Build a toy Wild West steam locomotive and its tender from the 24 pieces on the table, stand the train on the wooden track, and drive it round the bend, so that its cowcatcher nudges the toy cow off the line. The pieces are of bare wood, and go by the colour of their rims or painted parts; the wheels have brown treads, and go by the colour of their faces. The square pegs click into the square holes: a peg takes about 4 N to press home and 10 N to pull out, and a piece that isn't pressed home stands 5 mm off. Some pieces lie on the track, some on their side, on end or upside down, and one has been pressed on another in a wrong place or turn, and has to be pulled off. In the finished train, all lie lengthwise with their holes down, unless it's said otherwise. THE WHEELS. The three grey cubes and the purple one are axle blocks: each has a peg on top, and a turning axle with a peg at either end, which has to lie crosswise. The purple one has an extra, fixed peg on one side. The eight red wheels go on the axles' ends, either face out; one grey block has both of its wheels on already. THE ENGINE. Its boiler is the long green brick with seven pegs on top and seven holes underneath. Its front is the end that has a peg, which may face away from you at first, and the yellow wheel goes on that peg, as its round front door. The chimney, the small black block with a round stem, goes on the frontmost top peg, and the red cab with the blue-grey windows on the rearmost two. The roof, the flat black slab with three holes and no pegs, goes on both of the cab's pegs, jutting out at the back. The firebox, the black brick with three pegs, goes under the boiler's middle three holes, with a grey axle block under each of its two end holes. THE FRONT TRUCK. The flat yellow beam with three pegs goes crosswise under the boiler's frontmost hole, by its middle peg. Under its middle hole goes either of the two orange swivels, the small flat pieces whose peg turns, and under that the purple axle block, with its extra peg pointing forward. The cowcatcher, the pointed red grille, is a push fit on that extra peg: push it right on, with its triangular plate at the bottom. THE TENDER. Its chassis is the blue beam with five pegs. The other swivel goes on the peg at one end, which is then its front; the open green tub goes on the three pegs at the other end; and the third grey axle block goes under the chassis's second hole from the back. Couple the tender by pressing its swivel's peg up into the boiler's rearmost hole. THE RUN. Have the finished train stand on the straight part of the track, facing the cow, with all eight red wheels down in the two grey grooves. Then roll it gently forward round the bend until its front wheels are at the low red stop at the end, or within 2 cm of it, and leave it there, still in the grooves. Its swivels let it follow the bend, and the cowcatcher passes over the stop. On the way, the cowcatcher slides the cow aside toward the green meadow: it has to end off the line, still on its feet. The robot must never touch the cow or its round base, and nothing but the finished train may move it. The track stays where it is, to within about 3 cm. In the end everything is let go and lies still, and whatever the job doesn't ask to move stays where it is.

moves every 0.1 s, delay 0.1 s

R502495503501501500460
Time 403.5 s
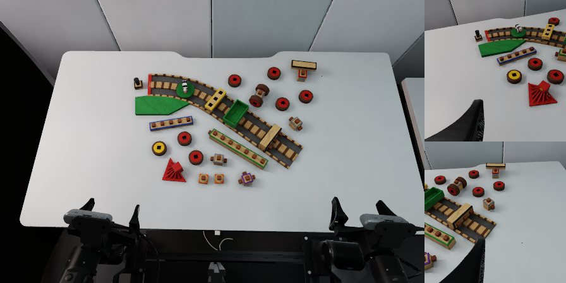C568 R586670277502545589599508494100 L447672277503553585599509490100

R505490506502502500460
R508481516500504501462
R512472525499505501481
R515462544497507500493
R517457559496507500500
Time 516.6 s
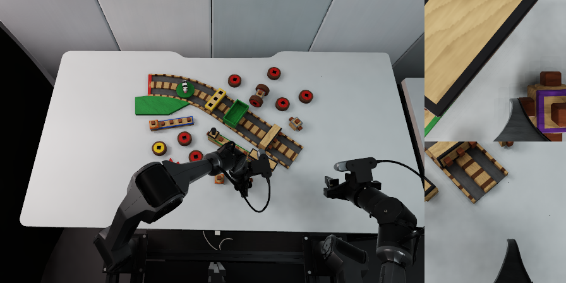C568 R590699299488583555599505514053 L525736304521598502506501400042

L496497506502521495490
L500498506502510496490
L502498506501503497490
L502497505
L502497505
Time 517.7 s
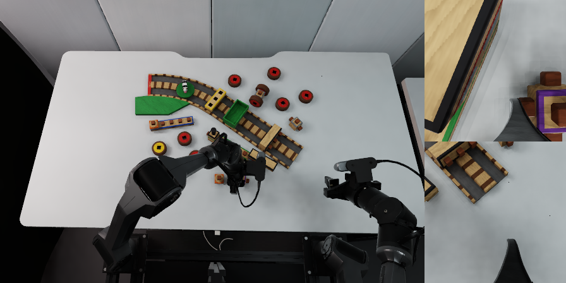C568 R590699299488583555599505514053 L524736305525597499488502401042

L501498502
L501498501
L501498501
L501498500
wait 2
R499501500499495497494 L500499500500501500515
R498502501498490494494 L500499500500501501515
R493502505496480490500 L500499500500500501511
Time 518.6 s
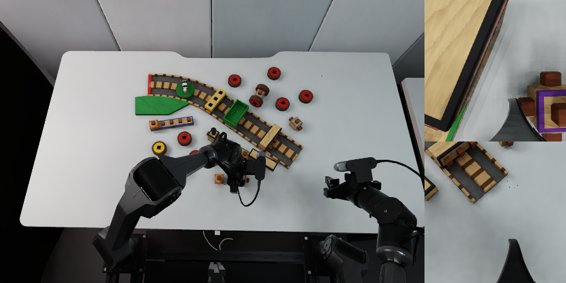C568 R590699299488583555599504515050 L524736306525597499488502401050

R489501509495473487500
R483503513494465484500 L498501499
R480504516494460482500 L497501499
R476506518494457480500 L495497497499501502500
R474506519496456480500 L494494496498501502500
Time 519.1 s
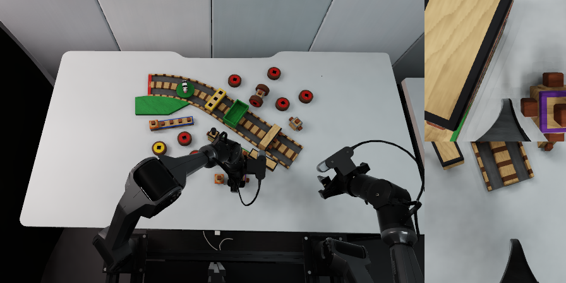C568 R583699305483590540578488561048 L524736306525597500488503401056

R471507519497456480500 L491483498498499501500
R469508519498455480500 L489472502499497499500
R464509518499455480500 L471464515499490497500
R462510518500455481500 L453463525499483496500
R458511515501456481500 L437464528499478496500
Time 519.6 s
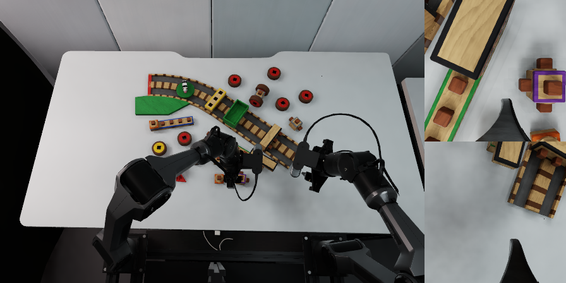C568 R568703313488596524521479595048 L516725311527596502497502400056

R455512514502455482500 L432465526499475495500
R451513511503455482500 L429467519499474494500
R449514509504455482500 L428468513499473494500
R446516505505455483500 L426470505500472493500
R443517501505455483500 L425471499501471493500
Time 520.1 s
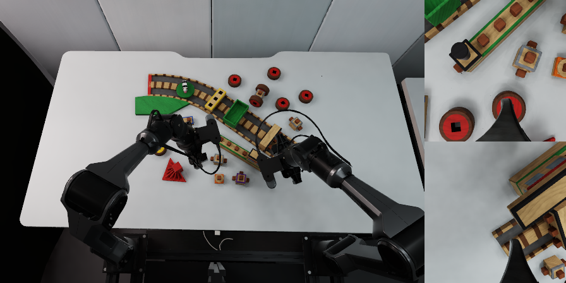C568 R547708318498598521455480587048 L488710322531594514536502407056

R440518496506454483500 L425474489502469493500
R439519492506454484500 L426476483503468492500
R438520486507454484500 L428481473505465492500
R437522482507454484500 L430484466506463492500
R439522477508459487500 L437490459507460493500
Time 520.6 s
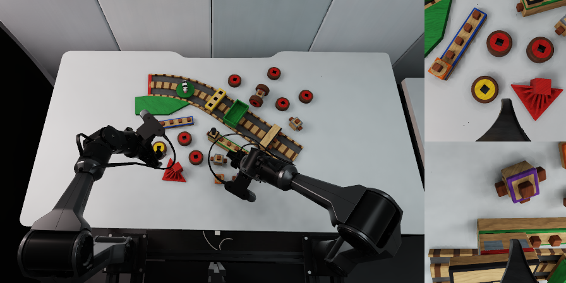C568 R521717313504596528408492539048 L456699318527589536577503436056

R443522475507463489500 L443495455508459493500
R461521482505475492500 L459502460508465495500
R476520490503484495500 L473505467507472496500
R491516498502493497500 L486505479504482497500
R498512503501497498500 L493505487503489498500
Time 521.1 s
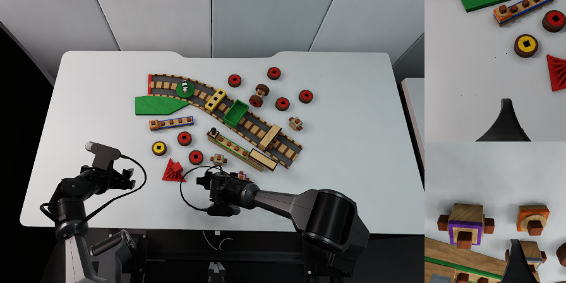C568 R505725306503594534400501506048 L438698305509583555598503479056

R499507502 L498503494501495498500
R500504502 L502503497501498498500
R500503501 L503502498
R500502501 L503502498
R500502502 L503502499
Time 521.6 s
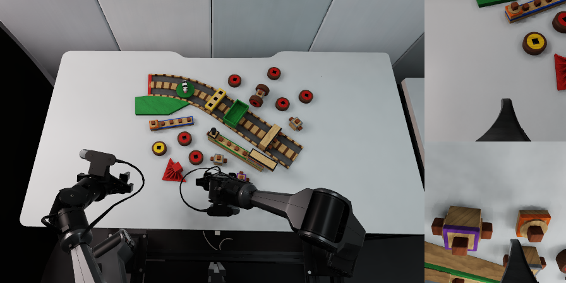C568 R505726306503594534400501505048 L437699304507582556599503483056

R500503501 L503502499
R500502501 L503502499
L502501499
hold
hold
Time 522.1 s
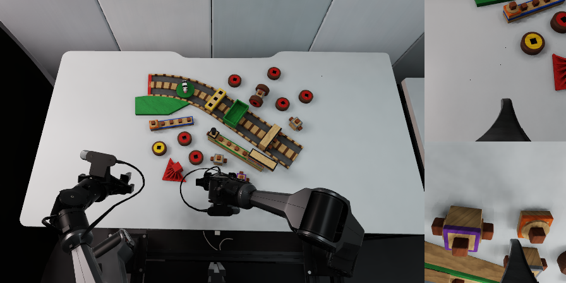C568 R505727307504594535400502504048 L438699303508582556599502483056

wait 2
R498504503
R497507506501500501500
R498513507
R500516508
R502518507
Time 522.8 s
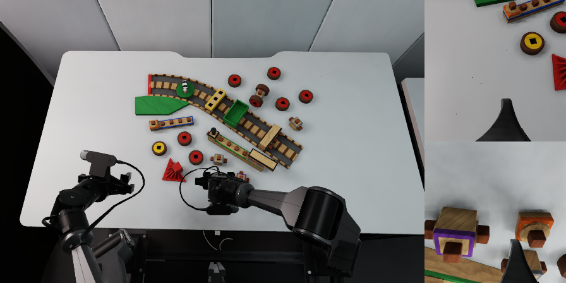C568 R504730309502593536400501504048 L438699303508582556599502483056

R503518506
R504514504
R505511502
R505508501
R505506500499501498500
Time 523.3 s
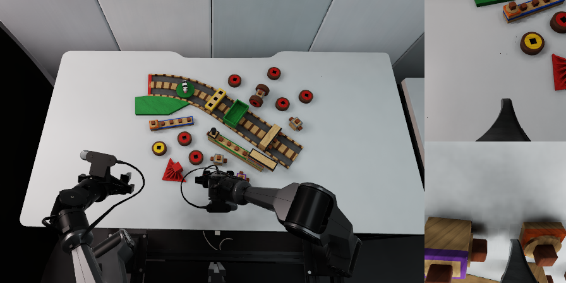C568 R504735311502593536400500504048 L438699303508582556599502483056

R505504499499500498468
R505503499499500499468
R503501500499501500482
R504501500499501499486
R504501499499500499486
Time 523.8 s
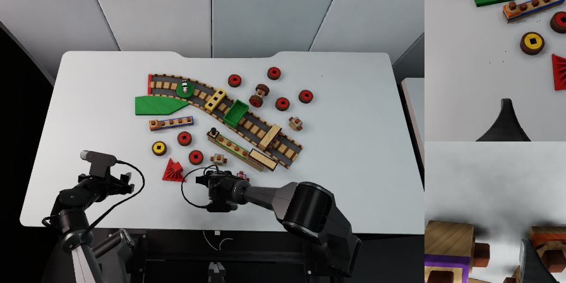C568 R504736311502593536400501504030 L438699303508582556599502483056

R503501499499500499486
R502501499
R502501499
R502501499
R502501499
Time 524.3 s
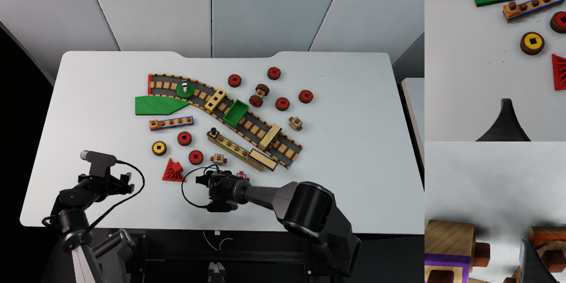C568 R504736311502593536400501504030 L438699303508582556599502483056

R502501499
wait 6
R502496499
R504492498499500498490
R507479499499501499490
R509466502501502500490
R527458503502507502490
R546456504503511504490
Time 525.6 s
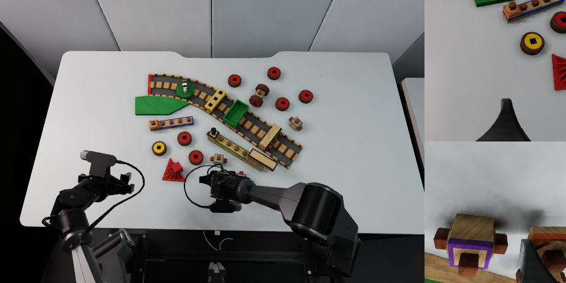C568 R510729309506594533400503508030 L438699303508582556599502483056

R545472503503510503490
R533488502502507502490
R513499502502503502490
R501501504502500502490
R493498506503499503490
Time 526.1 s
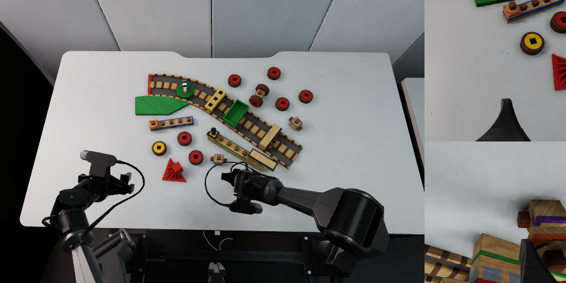C568 R526725308512594531402506520030 L438699303508582556599502483056

R491496506503499503490
R492496506503498503490
R492496505503498503490
R492496505503498503490
R491496505502498503490
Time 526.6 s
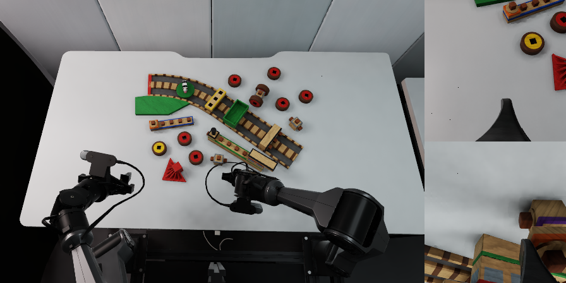C568 R526725308511594532402505520030 L438699303508582556599502483056

R493497504502498502490
R494497503
R495497503
R496497502
R498498501
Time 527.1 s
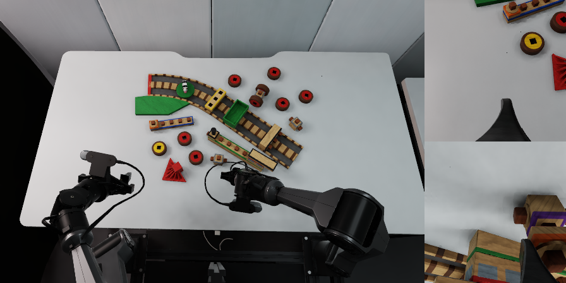C568 R524725309509594534402503518030 L438699303508582556599502483056

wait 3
R498500500
R497499499
R497500499501499500490
R498502499
R499503499
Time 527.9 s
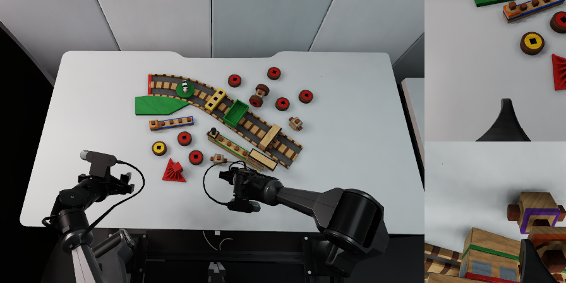C568 R523724309508593535402502518030 L438699303508582556599502483056

R500504499
R501504498
R501505498
R502505498
R502505498
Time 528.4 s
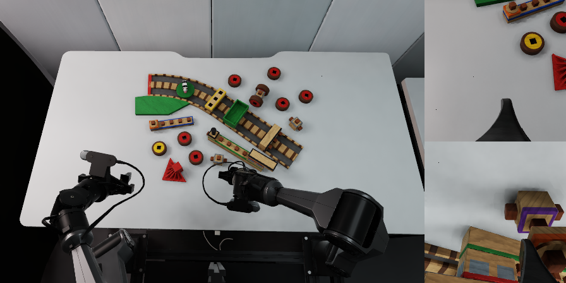C568 R523724310508593536402501518030 L438699303508582556599502483056

R502505498
R502506498
R502505500
R502504501499501499490
R502504501
R501504502
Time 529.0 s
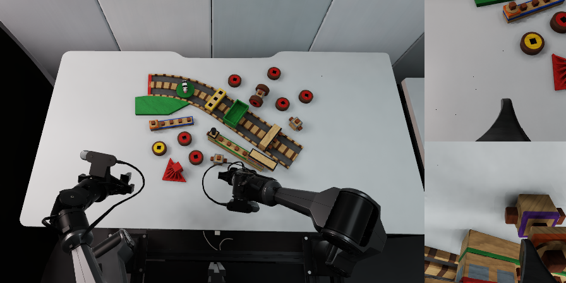C568 R523725309509593535402502518030 L438699303508582556599502483056

R500503501
R500503501
R500503501
R500502501
R500503501
R501502501
R501502500
R501502500
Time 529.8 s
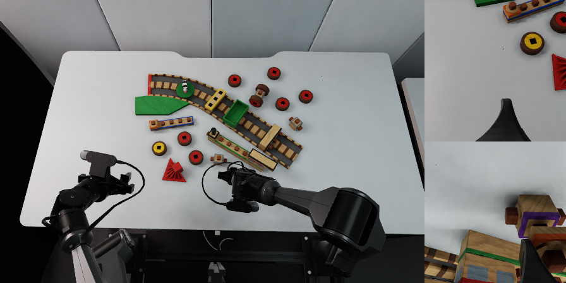C568 R522725310508593535402502518030 L438699303508582556599502483056

R501502500
R501502500
R501502500
R501502500
R501502500
R502497499
R502492498499500499490
R501489499
R499485500500499500490
R500486500
R500488500
R501488500
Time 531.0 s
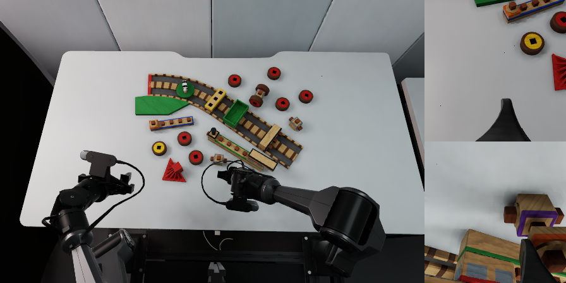C568 R522725310509594534402503518030 L438699303508582556599502483056

R503489499
R503490499
R503491499
R503496499
R503499499
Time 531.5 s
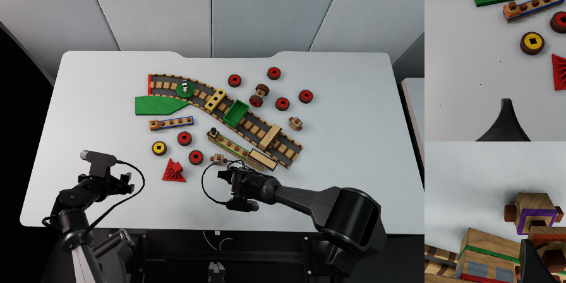C568 R523724310509594534402503518030 L438699303508582556599502483056

R502498499
R502498499
R501497500
R502496500
R502496500
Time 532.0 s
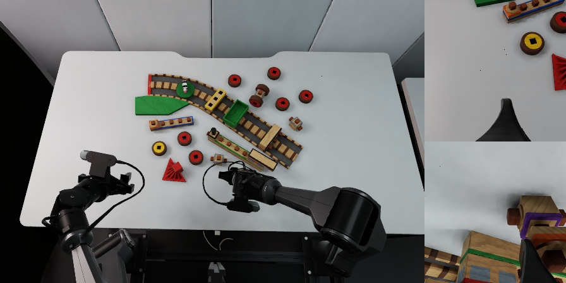C568 R523725309509594534402503518030 L438699303508582556599502483056

R502495500
R501496499
R500496499
R499496500
R499497500
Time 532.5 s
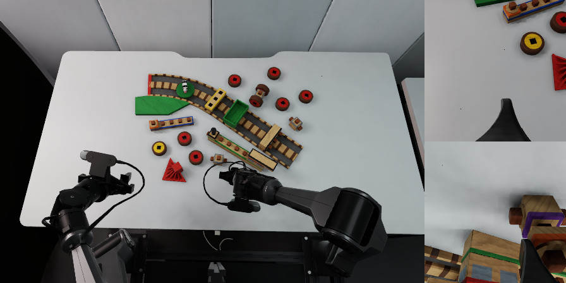C568 R523725309508593535402502518030 L438699303508582556599502483056

R499498500
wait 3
R501500499500500499490
R501500499500500498490
R501501499
R499502499
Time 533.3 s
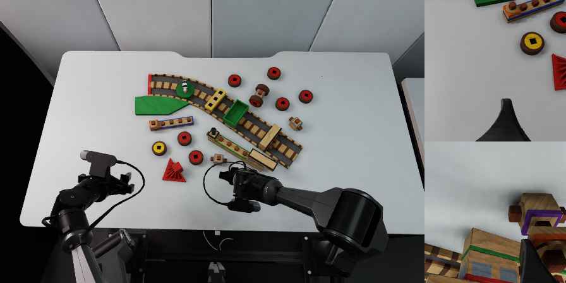C568 R524724309509593535402503517030 L438699303508582556599502483056

R498502500
R499502500
R499503500
R499503500
R499504500
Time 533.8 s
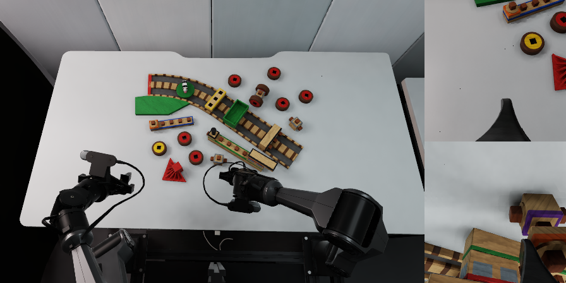C568 R524724309509593535402503518030 L438699303508582556599502483056

R499504501
R499503502
R498503503
R498503503
R497503503
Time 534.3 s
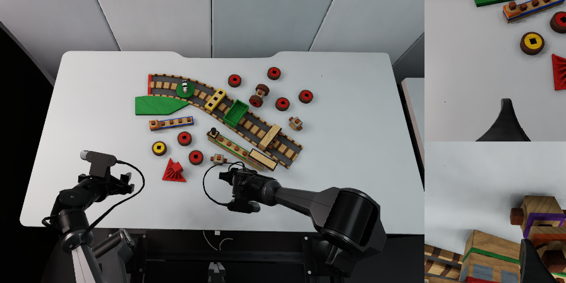C568 R524725309510593535402504517030 L438699303508582556599502483056

R497503502
R498503502
R499503501
R499503501
R499502501
R499502501
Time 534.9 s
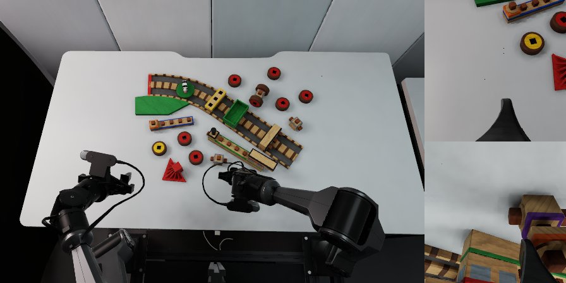C568 R523726310510593535402504517030 L438699303508582556599502483056

hold
hold
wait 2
R500502500
R500505500
R502510497498501500490
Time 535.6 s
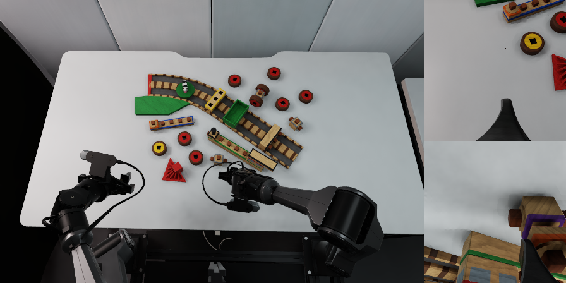C568 R523727310510593535402504517030 L438699303508582556599502483056

R505513494497502499490
R508516492496502498490
R510518489495503497490
R510516489495503497490
R509514490496502497490
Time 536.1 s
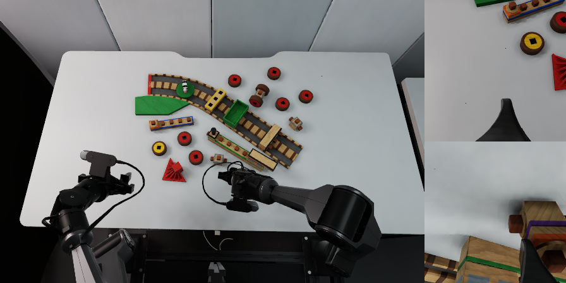C568 R523728310509593534402503518030 L438699303508582556599502483056

R506507494498501498490
R502501499500499499490
R502500499
R501499500500499500490
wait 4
R502497498499501499490 L495502500499498502485
R504494496498502498490 L490504499498496503485
R501484495498506502490 L484508497497495506493
R499475496498511505490 L479510496496494509500
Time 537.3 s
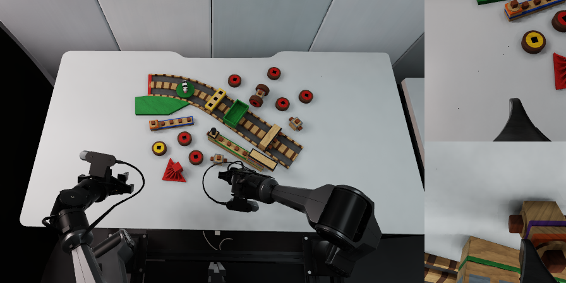C568 R523728310510594533402504519031 L437699303507583556599502485042

R497479493495527511490 L469513495495492514500
R498489489492541515490 L460514494494490518500
R497497486489552517490 L451513496495489524500
R496499485488555518490 L446511499496490527500
R493497486488556517490 L448505508500494528500
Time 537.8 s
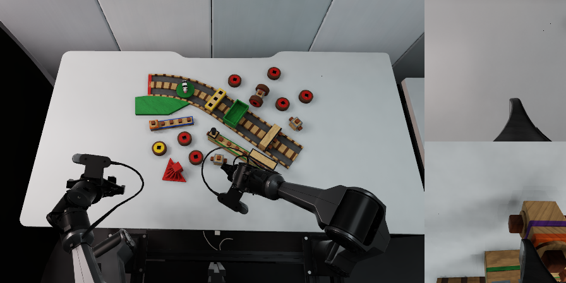C568 R523723307505598520426491566031 L421706301477584549596527498042

R491497486487556516490 L453500517504499527500
R488495487487557515490 L466496527507506524500
R487495488486557515490 L477494535509511521500
R486493490485557514490 L495496541511517516500
R484492491485556513490 L509498545512521511500
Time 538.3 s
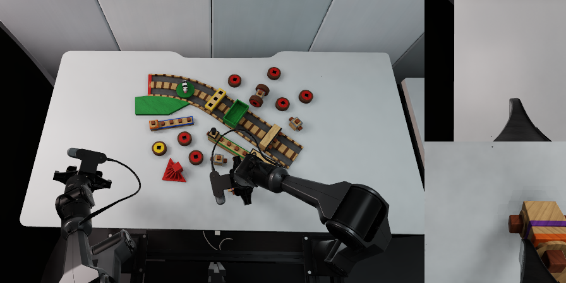C568 R521724302494600503497497600031 L408707311457569558583555496042

R483490493484556512490 L526502544512525504500
R482489494483556512490 L539506542511529499500
R481488496482556511490 L552510535508531493500
R481488497481555510490 L558513527506530489500
R480486500480555510490 L561516517502529485500
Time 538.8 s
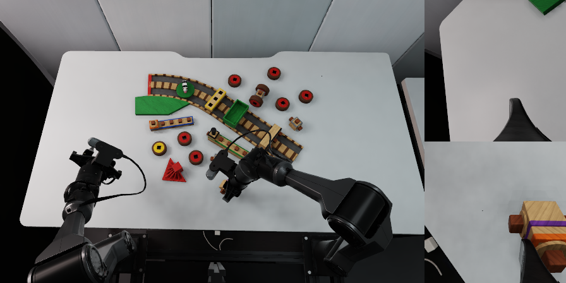C568 R516722300478597493562519576031 L419710323478562575578557476042

R480486501479554510490 L562517509500528483500
R479484503477554509490 L563517500497527482500
R479483505476554509490 L563517494495526481500
R480482507475553509490 L562517486493524479500
R481483507474552508490 L561517481491524478500
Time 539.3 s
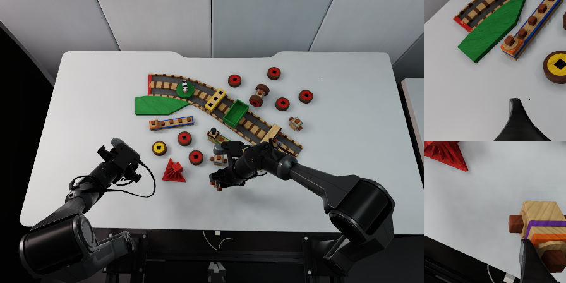C568 R509718302458590490591542496031 L443717323522565572575536444042

R482482509472551508490 L558514475489523478500
R482481511471551508490 L555511472488522478500
R482480512470550509490 L546509474489518481500
R483480513469550509490 L537507478490515484500
R485481513470545508490 L527509486494510489500
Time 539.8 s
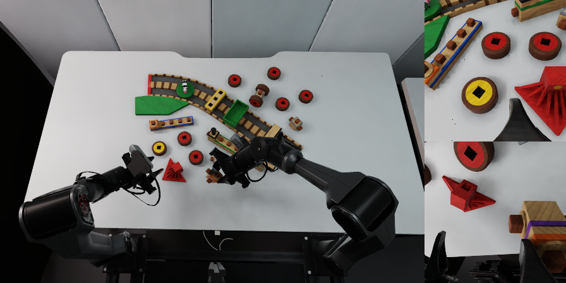C568 R503712306442581493556534425031 L461722312555566552564507423042

R487482513472540507490 L520511493496507493500
R490486510480528506490 L514509498499504496500
R493489507487518505490 L510506500500502497500
R495493503493509503490 L507501500501502497500
R496495501497505502490 L506499499501502497500
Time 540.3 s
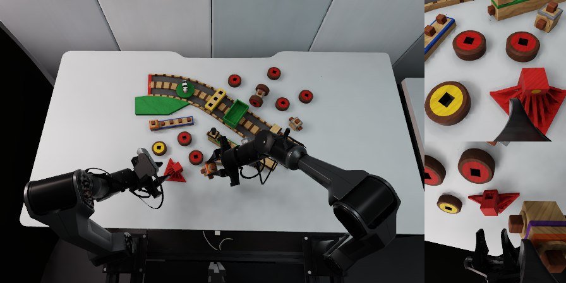C568 R500707310435576497521514403031 L464726310559566546560501420042

R497496501498502501490 L506498499501502497500
R497496500 L506498499500502497500
R497496500 L505498499
R497496500 L505498499
R497497499 L504498500
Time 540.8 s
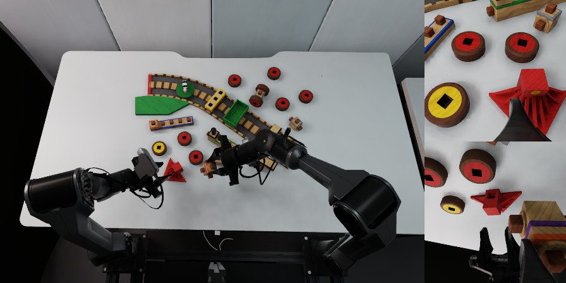C568 R500707311435576498519514403031 L465726310560565546560501420042

R498498499 L503499500
R499499498 L502499500
R499499498
R499500498
hold
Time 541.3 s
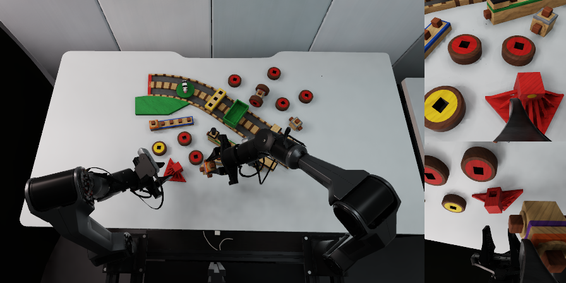C568 R500706311434575498519513403031 L466725310562564545559499420042

hold
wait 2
L502504503501499501500
L503507506502499502500
L507510510
L509511513502498501500
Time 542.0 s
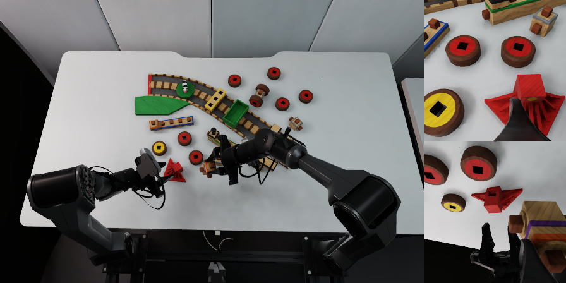C568 R500706311434575498519513403031 L468727311562564545558501419042

L509511512
L509511510500498500500
L507509508
L505507506
L502504504
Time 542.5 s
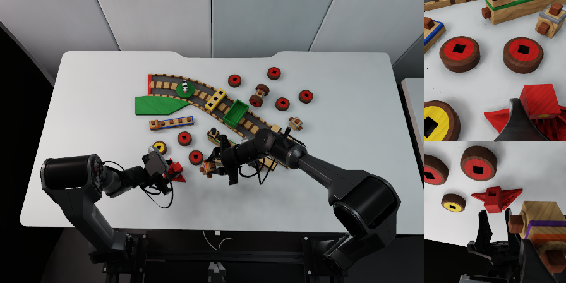C568 R500706311434575498519513403031 L472731314562564545559500419042

L501503503
L500502503501500500469
L499501503501500500469
L498500502501500501483
L498500501501500501485
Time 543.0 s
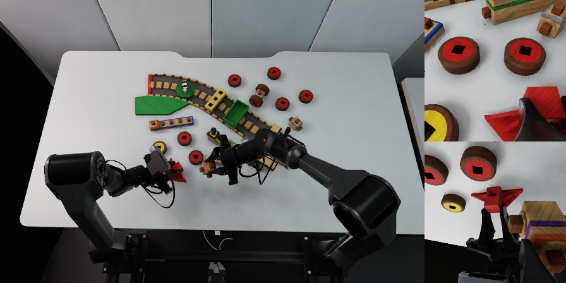C568 R500706311434575498519513403031 L472732314562564545559500419026

L498500501500499501485
L499500501500500501485
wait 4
R500500499 L499498498499500501490
R500500498 L499496497497500501490
R500500497 L496484503501499503490
